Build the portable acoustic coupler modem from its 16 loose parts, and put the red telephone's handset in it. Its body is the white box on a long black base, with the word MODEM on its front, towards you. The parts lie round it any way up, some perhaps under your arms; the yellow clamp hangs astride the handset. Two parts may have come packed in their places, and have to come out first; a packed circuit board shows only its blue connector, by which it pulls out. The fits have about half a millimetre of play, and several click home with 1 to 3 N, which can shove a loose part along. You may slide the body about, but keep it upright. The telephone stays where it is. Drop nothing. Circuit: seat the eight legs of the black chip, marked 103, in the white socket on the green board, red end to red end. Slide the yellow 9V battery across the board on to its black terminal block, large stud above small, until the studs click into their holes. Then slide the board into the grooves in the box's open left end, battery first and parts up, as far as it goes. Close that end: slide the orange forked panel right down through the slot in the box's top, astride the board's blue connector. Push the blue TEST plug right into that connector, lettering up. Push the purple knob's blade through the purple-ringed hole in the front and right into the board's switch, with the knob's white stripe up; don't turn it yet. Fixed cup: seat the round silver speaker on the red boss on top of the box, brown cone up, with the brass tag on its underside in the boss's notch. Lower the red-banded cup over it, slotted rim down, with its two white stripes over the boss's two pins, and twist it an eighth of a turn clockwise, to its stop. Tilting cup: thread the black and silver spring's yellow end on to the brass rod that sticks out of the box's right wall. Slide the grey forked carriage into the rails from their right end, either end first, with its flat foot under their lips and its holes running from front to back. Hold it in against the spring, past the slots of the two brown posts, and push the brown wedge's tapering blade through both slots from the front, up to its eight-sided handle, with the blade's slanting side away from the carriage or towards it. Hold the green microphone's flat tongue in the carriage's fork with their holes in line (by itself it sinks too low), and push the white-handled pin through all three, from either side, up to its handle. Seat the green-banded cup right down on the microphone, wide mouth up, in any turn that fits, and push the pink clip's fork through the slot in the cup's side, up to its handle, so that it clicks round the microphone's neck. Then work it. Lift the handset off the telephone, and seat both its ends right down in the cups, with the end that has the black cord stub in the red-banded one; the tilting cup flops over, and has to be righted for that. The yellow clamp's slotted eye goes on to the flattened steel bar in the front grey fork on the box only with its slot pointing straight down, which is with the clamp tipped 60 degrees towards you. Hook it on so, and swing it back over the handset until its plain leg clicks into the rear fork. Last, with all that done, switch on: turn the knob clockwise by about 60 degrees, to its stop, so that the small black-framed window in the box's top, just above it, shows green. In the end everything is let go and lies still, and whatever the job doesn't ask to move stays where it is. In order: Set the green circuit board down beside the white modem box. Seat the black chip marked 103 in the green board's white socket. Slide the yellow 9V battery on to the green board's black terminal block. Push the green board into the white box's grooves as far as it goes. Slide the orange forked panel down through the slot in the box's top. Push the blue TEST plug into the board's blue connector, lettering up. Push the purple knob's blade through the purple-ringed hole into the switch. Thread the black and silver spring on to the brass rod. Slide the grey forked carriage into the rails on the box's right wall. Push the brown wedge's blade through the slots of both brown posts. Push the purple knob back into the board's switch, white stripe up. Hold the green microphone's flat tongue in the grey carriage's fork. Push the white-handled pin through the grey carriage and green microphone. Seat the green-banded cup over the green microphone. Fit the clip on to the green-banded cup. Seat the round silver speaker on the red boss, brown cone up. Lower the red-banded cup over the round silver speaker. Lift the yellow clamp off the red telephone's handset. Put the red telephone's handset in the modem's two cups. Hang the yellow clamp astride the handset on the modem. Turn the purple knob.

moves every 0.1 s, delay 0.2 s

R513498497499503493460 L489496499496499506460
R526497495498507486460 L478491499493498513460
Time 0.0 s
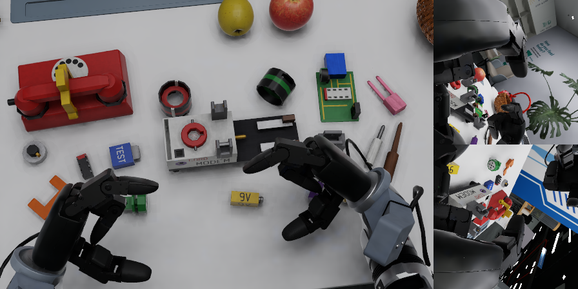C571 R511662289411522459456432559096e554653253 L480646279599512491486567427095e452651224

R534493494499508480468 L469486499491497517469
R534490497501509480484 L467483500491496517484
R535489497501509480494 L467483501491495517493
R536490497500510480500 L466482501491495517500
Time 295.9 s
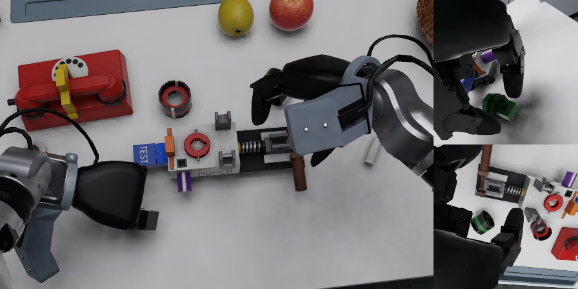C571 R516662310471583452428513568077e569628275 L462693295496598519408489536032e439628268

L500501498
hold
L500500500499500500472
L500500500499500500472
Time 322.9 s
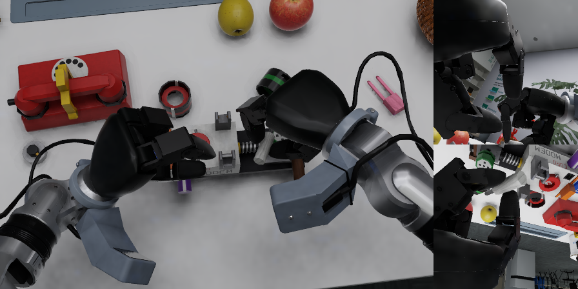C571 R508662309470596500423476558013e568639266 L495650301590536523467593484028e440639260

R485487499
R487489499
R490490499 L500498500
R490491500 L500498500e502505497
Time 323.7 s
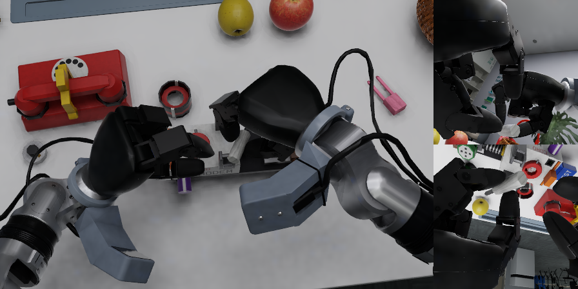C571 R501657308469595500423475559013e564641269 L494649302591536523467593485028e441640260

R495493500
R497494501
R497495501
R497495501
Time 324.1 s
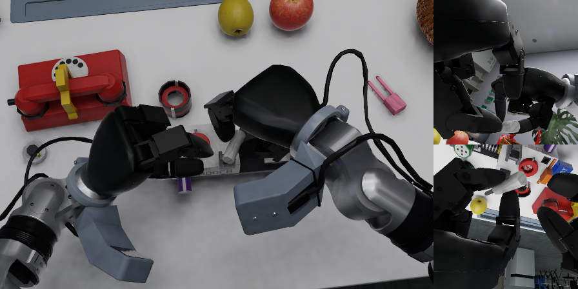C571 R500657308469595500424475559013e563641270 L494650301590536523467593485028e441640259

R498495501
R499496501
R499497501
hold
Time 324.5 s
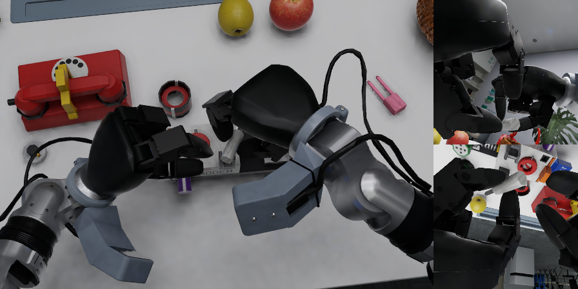C571 R500656308468595501423474559013e563641270 L494650301590536523467593485028e441640259

hold
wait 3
L506502502500500500496
L511504503
L509503503
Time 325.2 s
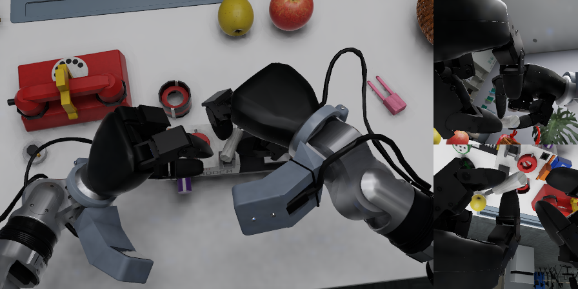C571 R500655308468595502424473559013e563641270 L495650302591536522467593484028e442641260

L508503503
L508503503
L509503503
L506502502
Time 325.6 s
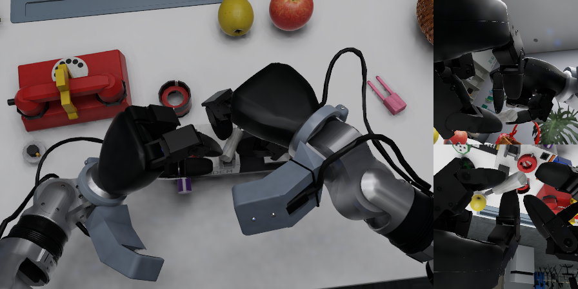C571 R500655308468595502424473559013e563641270 L498651302591536523467593484028e443642260

L506501502
L506501502
L508501502
L507502502e508505501
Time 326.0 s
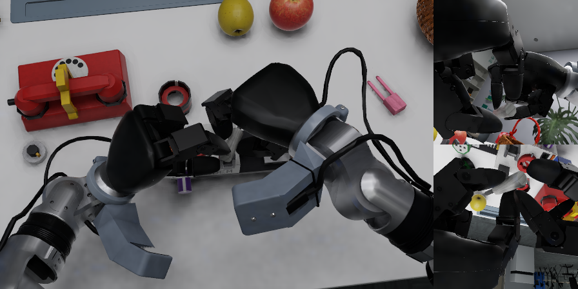C571 R500655308468595502424473559013e563641270 L500652303591536523467593484028e445643261

L505501501e507505501
L502499501
hold
hold
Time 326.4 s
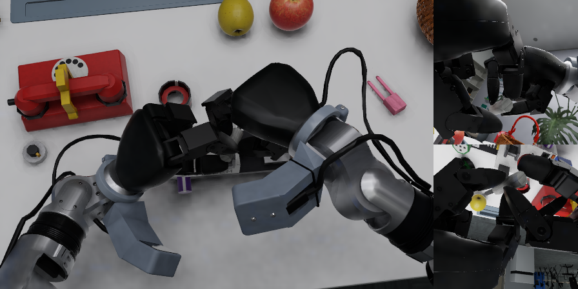C571 R500655308468595502424473559013e563641270 L502653304590536523467593484028e447644261

L501500499501501499472
L501500499500501499472
L500500500500501499482
L500499500500500500490
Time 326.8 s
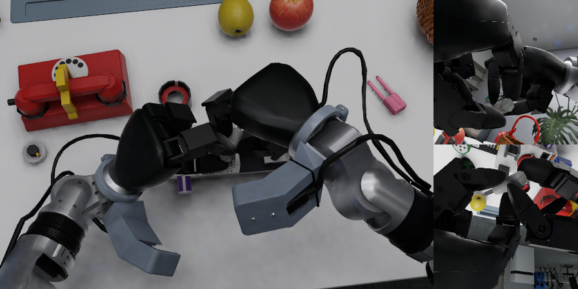C571 R500655308468595502424473559013e563641270 L502653304591535523467593485013e447644261

L500500500500500500490
L501499500500500500490
hold
hold
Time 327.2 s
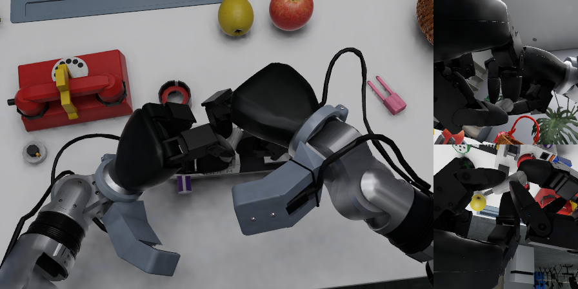C571 R500655308468595502424473559013e563641270 L502653304591536523467593485013e447644261

hold
hold
R500500500500500500520 L500500500
R500500500500500500520
R500500500500500500516
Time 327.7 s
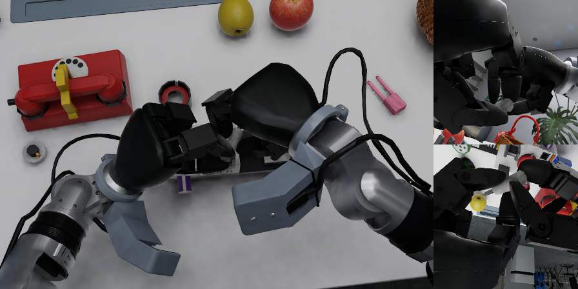C571 R500655308468595502424473559013e563641270 L502653304591536523467593485013e447644261

R500500500500500500511
R502491500500500500508 L498505502
R504483499500500500506 L497511502
R512481511494500501505 L502506499501500507490
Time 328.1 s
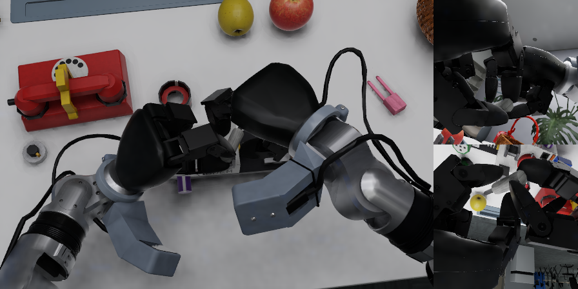C571 R500655308468595503424473559023e563640271 L502653304591535523468594485013e447644261

R517484523488500502505 L507497496501501512490
R518491526486501502505 L509489496502501511490
R521504523483501503505 L512488497503501512490
R525515522482501504505 L513491496503501515490
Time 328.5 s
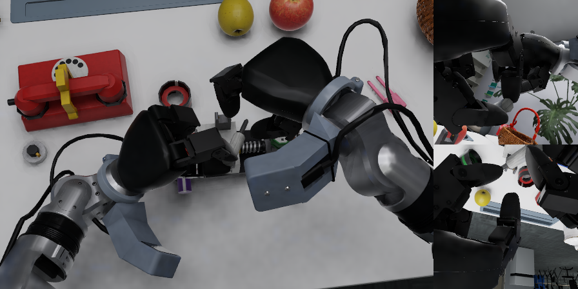C571 R504648314468595496424477560023e563636274 L503653303587544521458590486013e446644261

R524517519484501503505 L511493497503501513490
R522523511485501504500 L511497497503500512490
R521529504485501503500 L511502497504500513490
R521533501484501504500 L512504497505500514490
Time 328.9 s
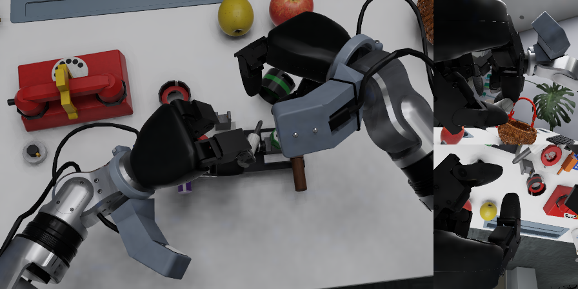C571 R511654320467592479424487564024e563634276 L508652301579557521444582489013e444643260

R513522500489500503500 L514512495506500517490
R506511499494500503500 L516516494507500520490
R501502499 L518521494509499521490
L518526494510499521490e512510498
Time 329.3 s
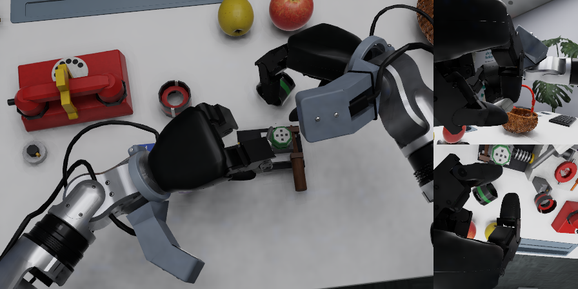C571 R516662321465588468425494566024e562634276 L513657299565572524427568494013e445644260

L516530495512498520490
L514533495512497520490
L512534497513495520490
L512534497514494519490
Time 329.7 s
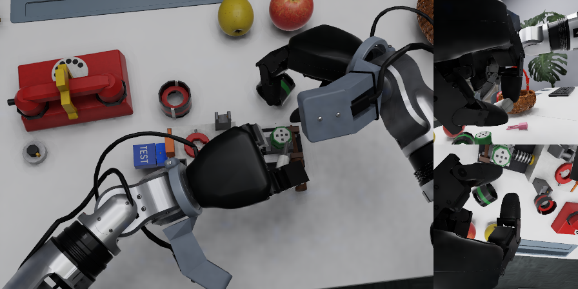C571 R516662321464587468425494566024e562634276 L519667298546582534413549500013e449647259

R502514496497500500500 L507522498510495512490
R504527492495500500500 L502511499506497506490
R505534490493500501500 L500503500502499502490
R505527493495500500500
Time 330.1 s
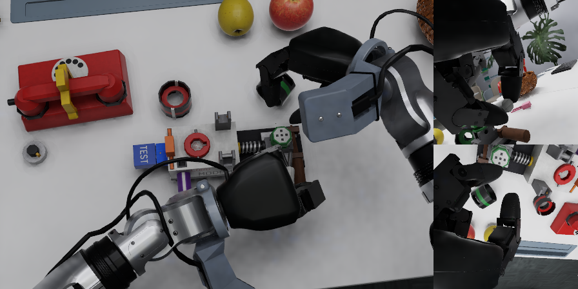C571 R517667319462585464426495567024e562635276 L521674297533584544407536500013e452649258

R504515496 L503508498505497504490
R503507498 L504514498509494507490
R502503499 L505516499510494508490
R502503499 L503514501510492506490
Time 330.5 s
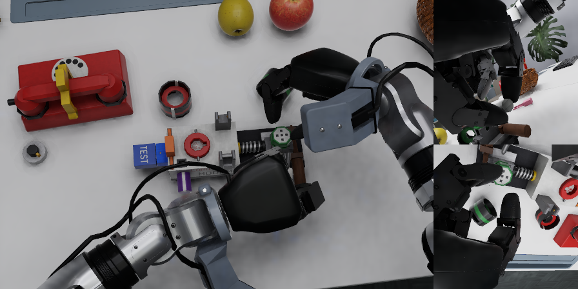C571 R517671318462584461426497567024e561637275 L521677297528583548406533498013e453650257

R501502499 L502512501509491505490
R501502500 L501510501509491504490
L501507501508493503490
L501507502506495502490
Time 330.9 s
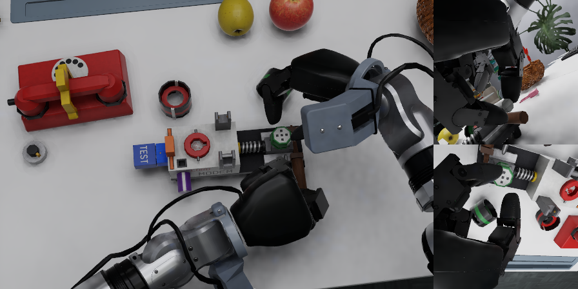C571 R518671318462584461426497567024e561637275 L522681298517580558404527492013e456653253

L501507502504497501490e502499505
L502507502503498500490e501497508
L502505500
L502503498
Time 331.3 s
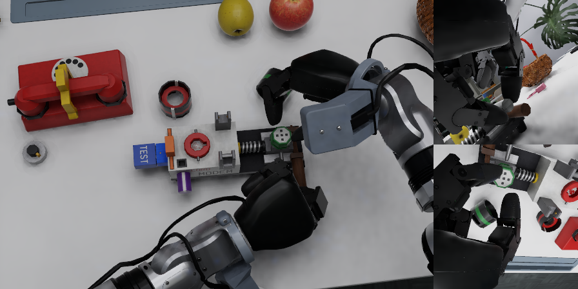C571 R518672318463584461426498567024e561637275 L521683300512576564404525488013e458653253

L503500498
L503499499
L503499499
L503498498
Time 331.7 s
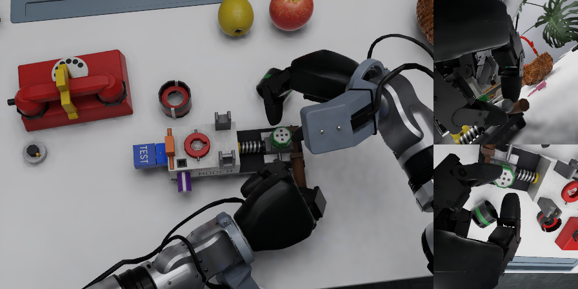C571 R518672318463584461426498567024e561637275 L521685300511576563404525487013e458653254

L502499499
hold
hold
hold
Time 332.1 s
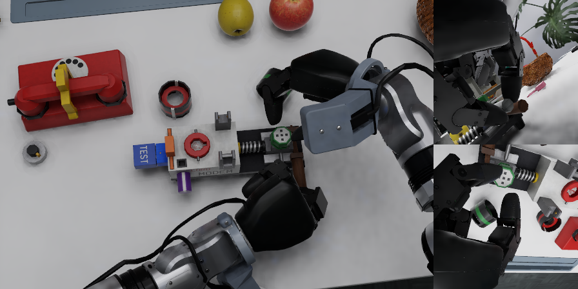C571 R518672318463584461426498567024e561637275 L522684299512576564404526488013e458653254

hold
R500500500500500500522
R500500500500500500522
R500500499500500500518
R500500499500500500512
R500500500500500500509
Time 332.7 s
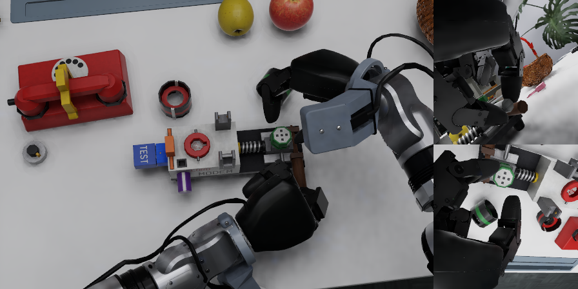C571 R518672318463584461426498567037e561637275 L522684299512576564404526488013e458653254

R501500500500500500507
R501501500500500500506
R501500500500500500505
R501500500500500500505
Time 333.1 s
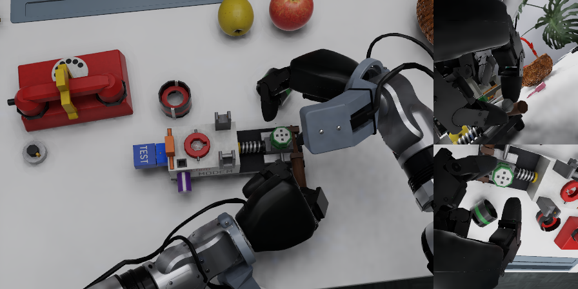C571 R518672318463584461425497566041e561637275 L522684299512576564404526488013e458653254

R500506499500500500505
R499510498500500500505
R498512497
R498511497
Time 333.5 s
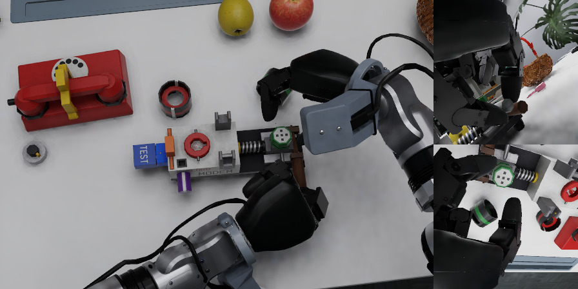C571 R518673318462584462426497567042e561637275 L522684299512576564404526488013e458653254

R499508498
R499508498
R498508498
R497508497
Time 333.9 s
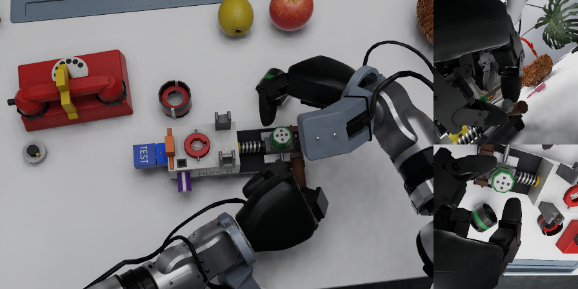C571 R517676317463585462426497567042e560638275 L522684299512576564404526488013e458653254

R498509497
R499506498
R499504498
R500502499
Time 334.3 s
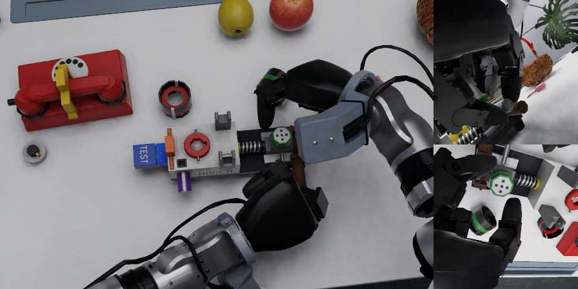C571 R517678317463585462426497567042e559638275 L522684299512576564404526488013e458653254

R499501499
R499502498
R499501499
hold
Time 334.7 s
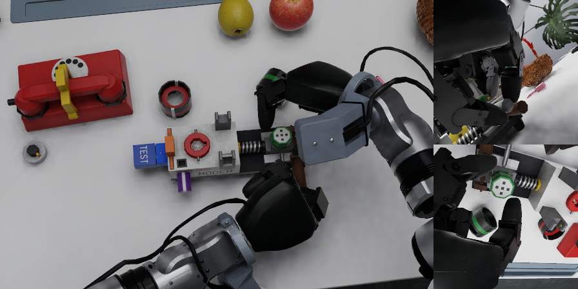C571 R517678317463585462426497567042e559638275 L522684299512576564404526488013e458653254

R499500499500499500468
R499500500500500500468
R500500500500500500475
R500500500500500500488
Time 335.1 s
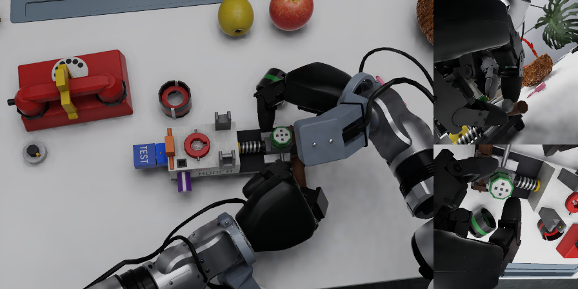C571 R517678316463584461425497566027e559639275 L522684299512576564404526488013e458653254

R500500500500500500488
R500500500500500500488
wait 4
R500499500
R500497500501501499490
R500496500
R499495500502501499490
R500496500
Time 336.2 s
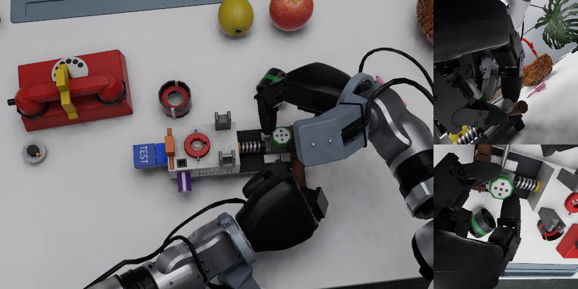C571 R517678316463585462426497567027e559639275 L522684299512576564404526488013e458653254

R501497500
hold
hold
hold
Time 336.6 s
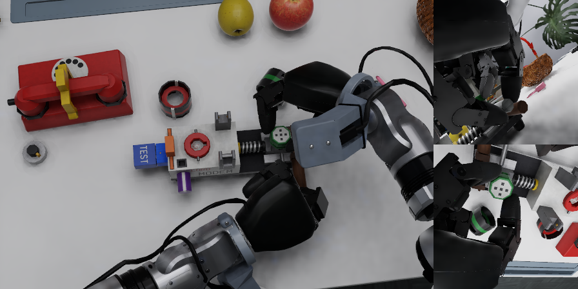C571 R516677316463586463426497567027e560639274 L522684299512576564404526488013e458653254

hold
hold
hold
hold
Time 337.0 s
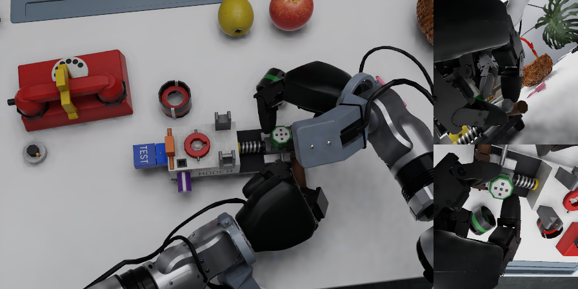C571 R517677316463586463426497567027e560639274 L522684300512576564404526488013e458653254

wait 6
L500500501500499500490
L500499503
L499499505
L498500506500498500490
L499500506
L500500505e499495510
L500499505e498494512
